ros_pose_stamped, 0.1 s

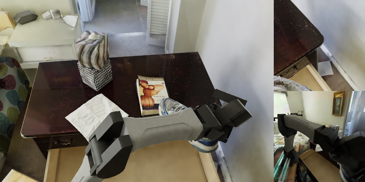R 404 -350 178, 75 -11 -66, -14 -99 1, 31. Camera -102 -276 860, 62 26 -74, 39 -92 0
pose: {position: {x: 0.4041, y: -0.3498, z: 0.1775}, orientation: {x: 0.908, y: -0.063, z: 0.413, w: 0.032}}
gripper: {position: 0.0308}

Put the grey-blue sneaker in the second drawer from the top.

pose: {position: {x: 0.4027, y: -0.3431, z: 0.1874}, orientation: {x: 0.898, y: 0.066, z: 0.433, w: -0.030}}
gripper: {position: 0.0000}
